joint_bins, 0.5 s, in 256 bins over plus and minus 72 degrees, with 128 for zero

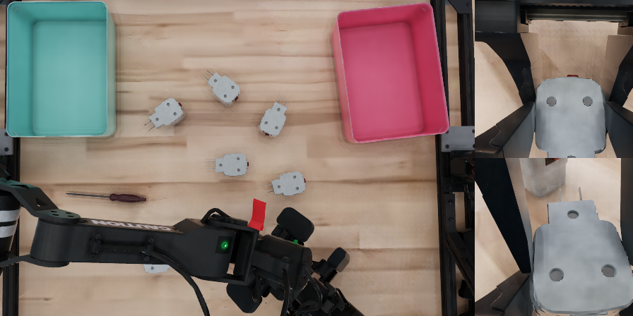R joints 48 127 72 -34 55 88, -186 -103 24, 53 63 -57, 76 -66 -2, 42. L joints -13 135 100 -18 16 19, -179 -98 54, -40 -51 -76, -79 61 0, 41. Camera -3 3 700, 4 -2 -100, -1 -100 2

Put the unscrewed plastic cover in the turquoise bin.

128 128 128 128 128 128 111 128 125 130 123 128 128 110
